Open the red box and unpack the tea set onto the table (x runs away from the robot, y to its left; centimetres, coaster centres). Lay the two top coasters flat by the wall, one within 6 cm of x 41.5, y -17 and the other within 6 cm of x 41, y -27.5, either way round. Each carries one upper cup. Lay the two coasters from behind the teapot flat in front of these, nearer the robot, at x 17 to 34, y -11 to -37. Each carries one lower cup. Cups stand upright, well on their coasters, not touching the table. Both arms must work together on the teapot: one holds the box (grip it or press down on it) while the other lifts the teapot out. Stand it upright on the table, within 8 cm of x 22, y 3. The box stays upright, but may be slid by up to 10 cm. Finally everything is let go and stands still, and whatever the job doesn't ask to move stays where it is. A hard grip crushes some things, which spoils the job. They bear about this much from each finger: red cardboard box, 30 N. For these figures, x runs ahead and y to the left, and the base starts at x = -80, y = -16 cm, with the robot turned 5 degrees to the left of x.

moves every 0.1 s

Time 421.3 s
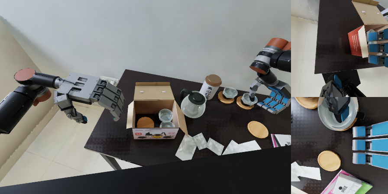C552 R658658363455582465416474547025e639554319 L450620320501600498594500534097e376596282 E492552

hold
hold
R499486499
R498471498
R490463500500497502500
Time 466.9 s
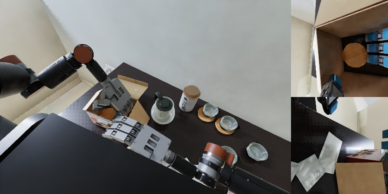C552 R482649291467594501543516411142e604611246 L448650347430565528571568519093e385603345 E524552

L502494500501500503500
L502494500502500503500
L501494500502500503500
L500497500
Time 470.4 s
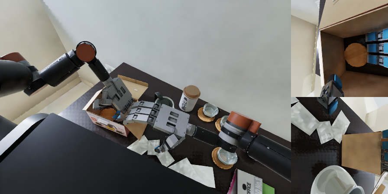C552 R505646309476597502556515418142e611592257 L448648347427561530568571521093e388602346 E524552

R501503500
R501504499e501508496
R501503499e502509496
R501502500
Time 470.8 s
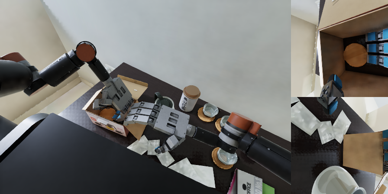C552 R505647309476597502556515418142e612594256 L448648347427561530568571521093e388602346 E524552

R501502500
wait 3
R499499501
R499498501
R498498501
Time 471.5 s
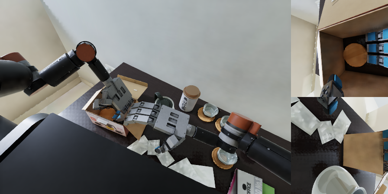C552 R505647309476597502556515418142e611594256 L448648347427561530568571521093e388602346 E524552

R497499501
R498501501
R499502500
R500503499e500508496
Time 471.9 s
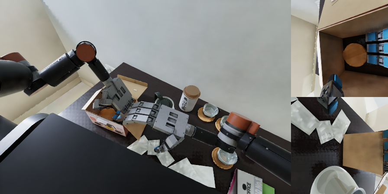C552 R505647309476597502556515418142e611594256 L448648347427561530568571521093e388602346 E524552

R501503499e501509496
R501501500
R502503500
R502503500
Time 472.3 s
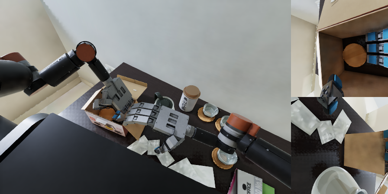C552 R505648309476597502556516418142e611597255 L448648347427561530568571521093e388602346 E524552

R502502499
R502502500
hold
hold
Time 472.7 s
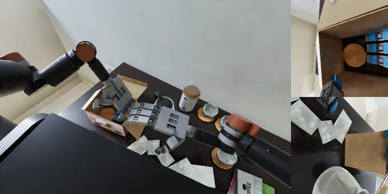C552 R506649309476597502556516418142e611597255 L448648347427561530568571521093e388602346 E524552

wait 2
L499504500498500497500
L497509500497500493500
L495511499497499493500
L495511499496499493500
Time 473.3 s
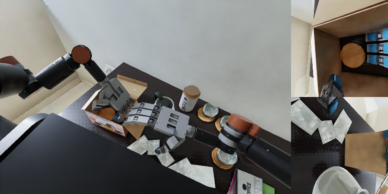C552 R506649309476597502556516418142e611597255 L447651347433569527574564518093e382604344 E524552

L497508500497500495500
L497506500
L497503500
L498502500
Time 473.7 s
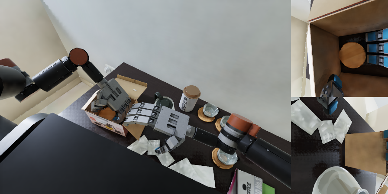C552 R506649309476597502556516418142e611597255 L446653347435572526576563517093e379605342 E524552

L498501501
L497499501
L498498501501500502500
L499498501501500503500
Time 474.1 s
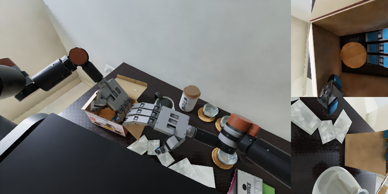C552 R506649309476597502556516418142e611597255 L445653348434571526575564517093e379605342 E524552

L499497501501500502500
L498497501501500502500
L499498501501500503500
L499498500
